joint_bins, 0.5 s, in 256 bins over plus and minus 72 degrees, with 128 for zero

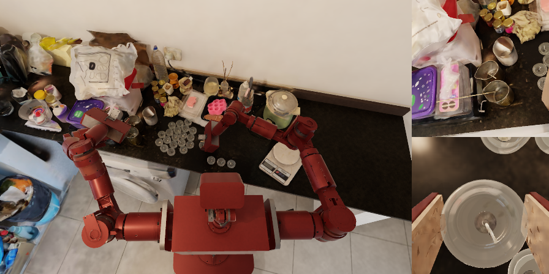R joints -6 98 11 -55 90 74 -28, 434 56 54, 1 42 -91, 100 -2 0, 41. L joints -23 69 -55 -116 -79 139 -45, 387 377 400, 78 1 -63, -33 -85 -41, 74. Camera -110 32 1137, 48 1 -88, -1 -100 -1

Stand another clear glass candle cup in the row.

136 96 119 70 125 122 179 103 128 128 128 128 128 128 128 255
